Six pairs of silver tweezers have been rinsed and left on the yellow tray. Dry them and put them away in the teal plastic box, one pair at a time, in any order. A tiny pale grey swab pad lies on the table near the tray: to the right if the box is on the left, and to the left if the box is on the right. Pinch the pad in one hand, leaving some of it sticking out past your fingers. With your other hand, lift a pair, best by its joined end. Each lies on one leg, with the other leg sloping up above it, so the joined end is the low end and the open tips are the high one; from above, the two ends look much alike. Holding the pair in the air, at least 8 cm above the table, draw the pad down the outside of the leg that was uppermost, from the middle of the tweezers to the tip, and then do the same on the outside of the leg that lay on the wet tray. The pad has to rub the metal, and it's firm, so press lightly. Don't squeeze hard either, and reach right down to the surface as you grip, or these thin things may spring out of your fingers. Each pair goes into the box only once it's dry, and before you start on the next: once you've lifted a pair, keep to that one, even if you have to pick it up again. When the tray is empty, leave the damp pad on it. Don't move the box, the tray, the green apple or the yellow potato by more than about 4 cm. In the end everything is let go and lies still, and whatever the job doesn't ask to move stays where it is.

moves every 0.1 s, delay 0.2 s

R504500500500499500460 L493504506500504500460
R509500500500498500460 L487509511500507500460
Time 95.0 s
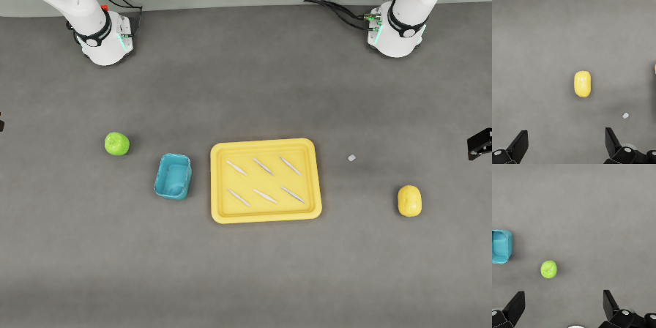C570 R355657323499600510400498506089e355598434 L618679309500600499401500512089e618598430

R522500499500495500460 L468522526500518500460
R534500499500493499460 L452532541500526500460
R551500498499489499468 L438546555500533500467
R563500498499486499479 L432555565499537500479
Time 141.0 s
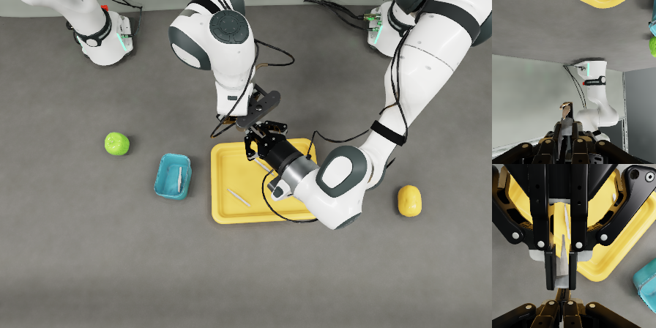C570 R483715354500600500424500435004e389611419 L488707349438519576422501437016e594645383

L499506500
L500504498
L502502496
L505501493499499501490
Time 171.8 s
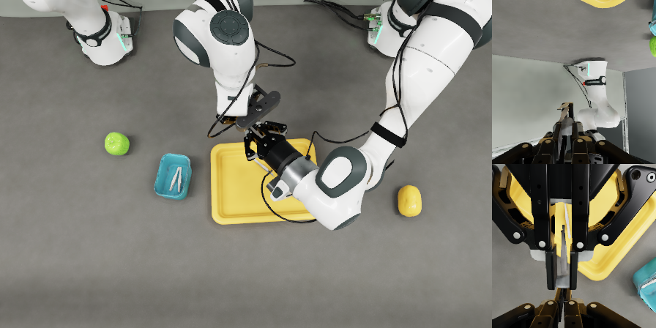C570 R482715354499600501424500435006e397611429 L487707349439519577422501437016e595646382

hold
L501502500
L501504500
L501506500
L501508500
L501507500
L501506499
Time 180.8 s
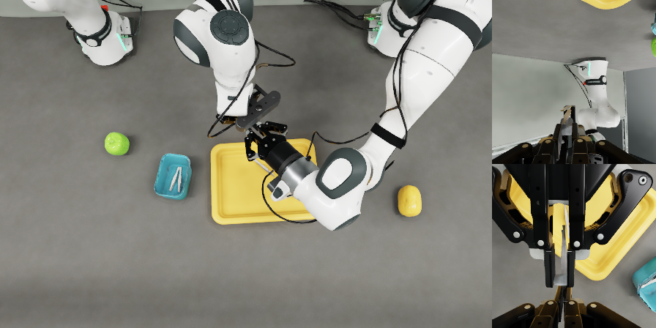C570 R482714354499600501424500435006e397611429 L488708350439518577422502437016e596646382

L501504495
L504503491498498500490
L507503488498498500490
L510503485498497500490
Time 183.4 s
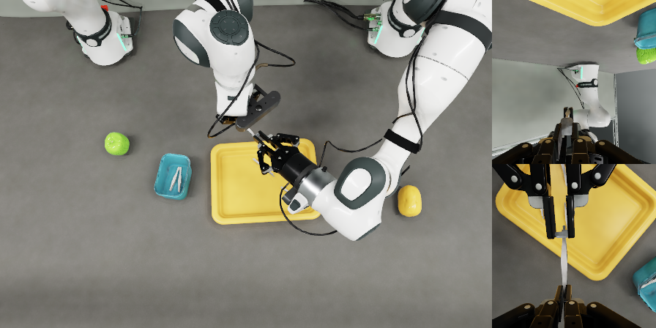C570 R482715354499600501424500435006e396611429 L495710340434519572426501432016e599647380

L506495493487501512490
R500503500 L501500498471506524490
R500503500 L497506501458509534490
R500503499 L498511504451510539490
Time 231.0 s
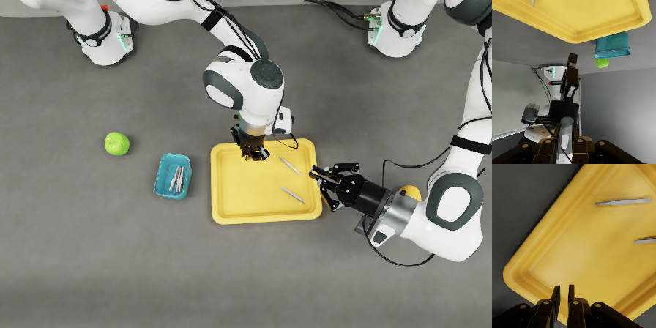C570 R488739336486598488575503434014e406630411 L527703313417519553446501416016e619643380

R558507486501434498500
R557507487502436497500
R553507487502441497500
R549507485502446497500
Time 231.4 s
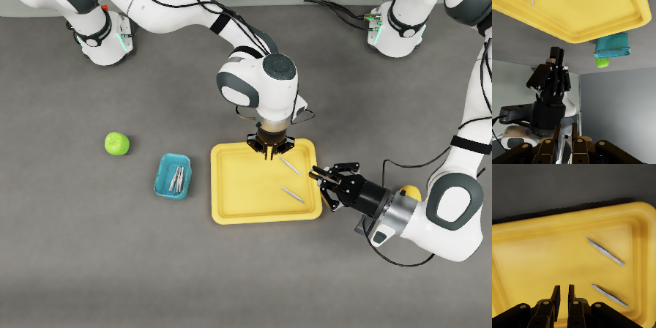C570 R505740335497599484600502498014e409637407 L527703313417519553446501416016e619643380

R542507485501455497500
R536507485501461497500
R527511486501469498500
R521515487501475499500
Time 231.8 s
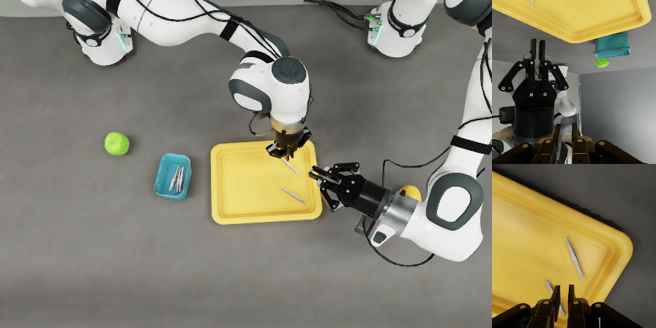C570 R519740335508599487586500551014e412646404 L527703313417519553446501416016e619643380

R513528487501483499500
R509539488501489499500e505550488
R505548489501494500500e503549488
R502552491501497499500
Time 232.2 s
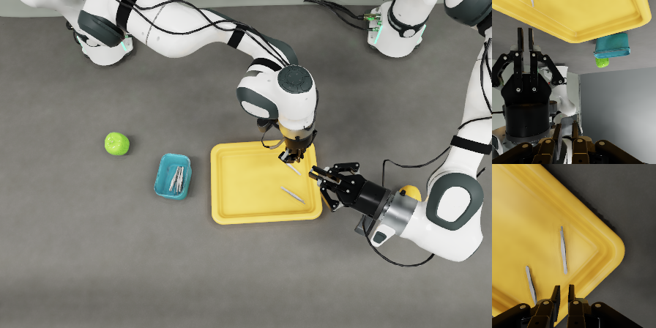C570 R525743335512599490571498570014e415656402 L527703313417519553446501416016e619643380

R499543488e501540491
R498531486
R499518487
R500510488
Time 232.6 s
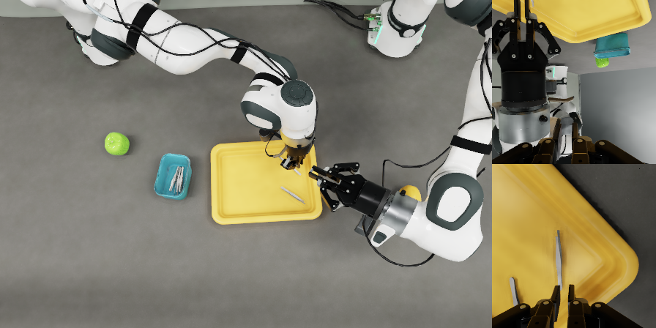C570 R526757335511599491568499574014e416665401 L527703313417519553446501416016e619643380

R500506489
R499505489
R499505490
R499505490e496514493
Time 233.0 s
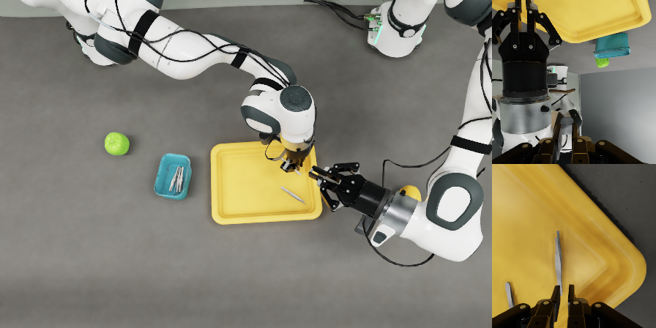C570 R527759335511599491568499573014e416668400 L527703313417519553446501416016e619643380

R499505490e496514493
R498506490
R495506491502502499500
R496504493
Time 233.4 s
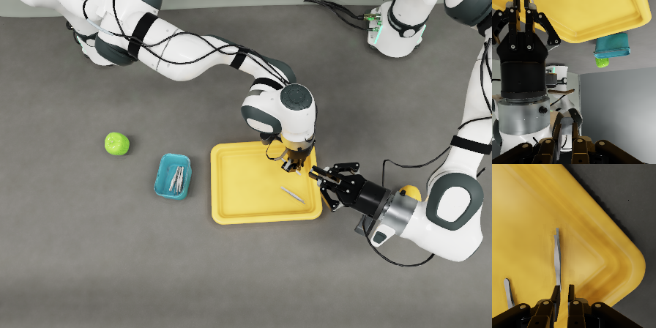C570 R527759334512599490567499574014e416669400 L527703313417519553446501416016e619643380

hold
R502498503
R503497504
R502498503
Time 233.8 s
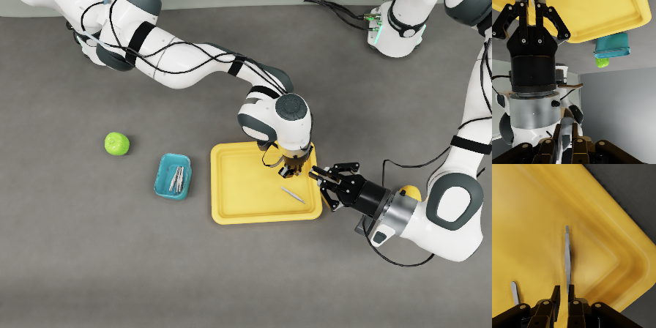C570 R526761331513599492569497573014e415672398 L527703313417519553446501416016e619643380

R500499502
hold
hold
R498500499
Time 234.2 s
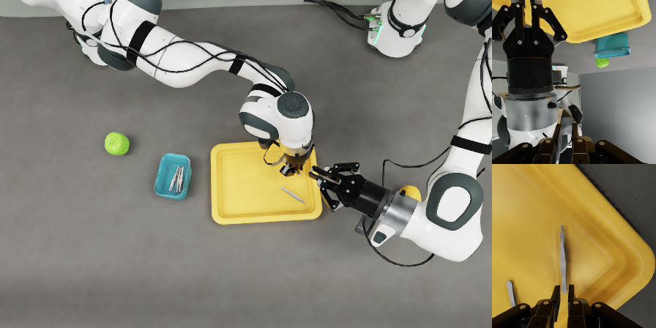C570 R527761332513599492568497573014e416673399 L527703313417519553446501416016e619643380

R498500499
R498500499
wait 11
R500501500500500500508
R500505500500500500508
R501508500500500500507
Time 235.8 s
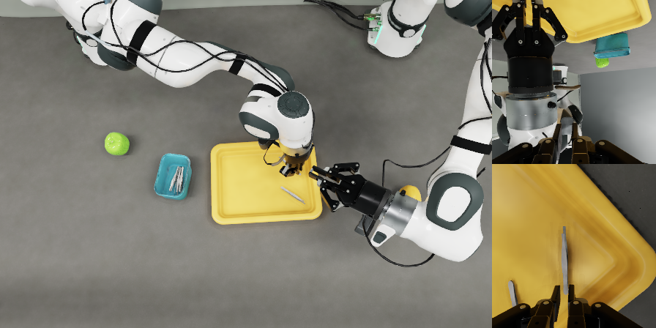C570 R526761332512599491568498573014e416672399 L527703313417519553446501416016e619643380

R501510501
R502512501
R503511500
R504509500
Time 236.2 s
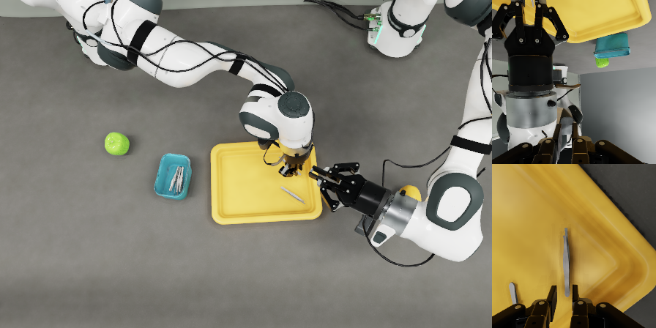C570 R526762332511599491568499574022e416672399 L527703313417519553446501416016e619643380

R504508499e499512498
R505507500e499512498
R505507501502501497500
R503508500503503497500
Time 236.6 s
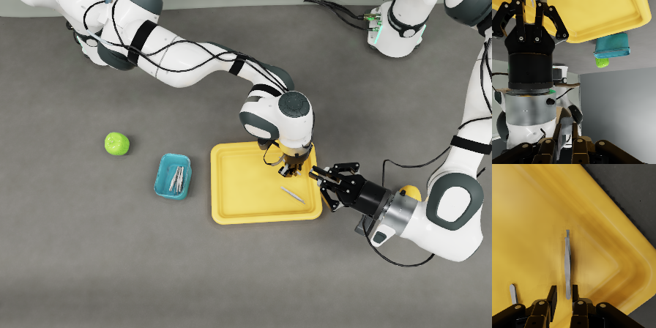C570 R525762332510599490567501574022e416673399 L527703313417519553446501416016e619643380

R501507498502503498500
R501504497501502499500
R502502498
R503500499
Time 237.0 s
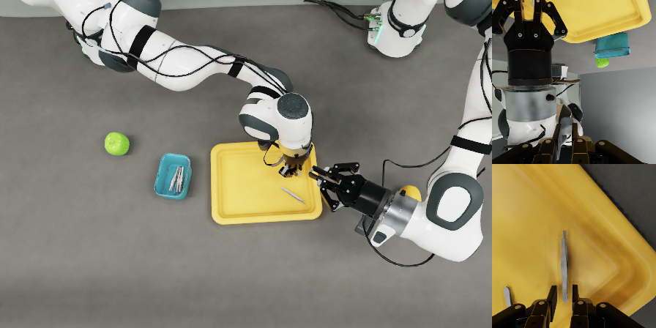C570 R526764332512599491567498574022e415674398 L527703313417519553446501416016e619643380

hold
R501498501
R501498502
R501499502
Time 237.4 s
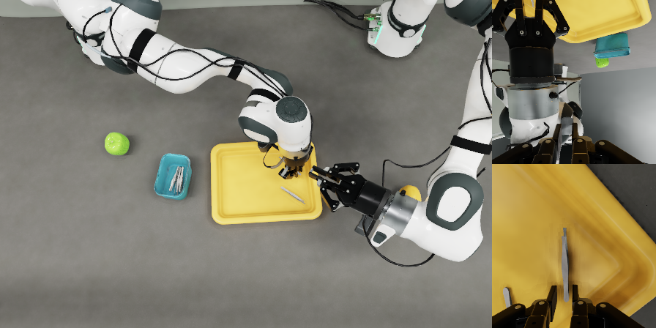C570 R526765332513599492568497573022e415676398 L527703313417519553446501416016e619643380

hold
hold
R498500498
R498500498
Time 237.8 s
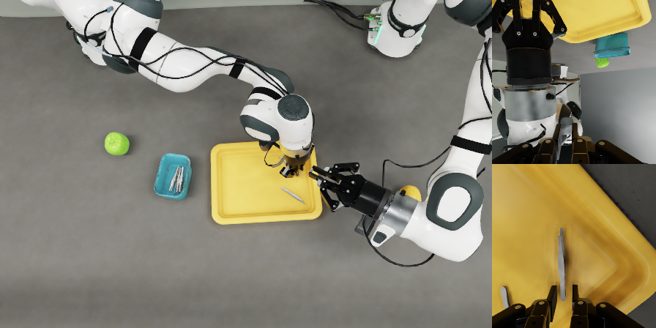C570 R527764332513599492568497574022e416676399 L527703313417519553446501416016e619643380

R498500498
R498501498
R498501499
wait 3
R500501500
